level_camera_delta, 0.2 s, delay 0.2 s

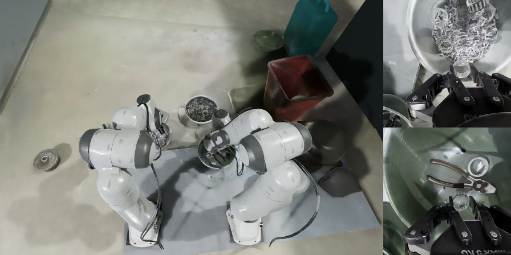R 174 1176 533, 9 99 -7, -84 11 53, 35. L -181 1123 625, 12 99 6, -47 1 88, 36. Camera 1217, 0 87 50, 100 0 0

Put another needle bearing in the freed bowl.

R501510502500500500513 L500500501500500500464
